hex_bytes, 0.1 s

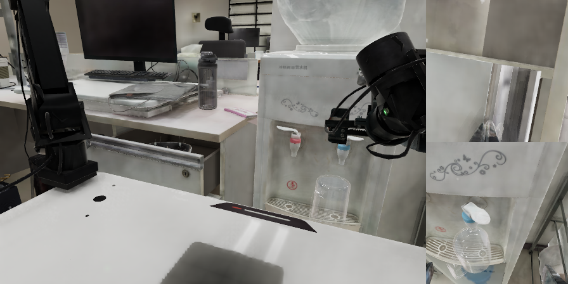R 282 158 479, 29 48 83, 95 -1 -32, 88. L -366 282 789, 10 46 88, 8 -89 46, 0. Camera 230, 0 33 94, 100 0 0

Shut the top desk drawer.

80080080080080080000F7D78528A87B87BE82CFFF
